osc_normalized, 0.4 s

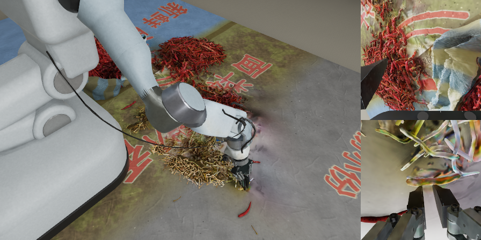R 256 -626 11, -4 -37 -93, 99 -12 0, 14. L 379 218 202, 39 -43 -81, -65 49 -58, 101. Camera -344 -845 990, 51 48 -72, 69 -73 0

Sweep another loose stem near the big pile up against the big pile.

[0.018, 0.167, 0.000, 0.000, 0.000, 0.000, 0.72, 0.000, 0.000, 0.000, 0.000, 0.000, 0.000, -1.00]
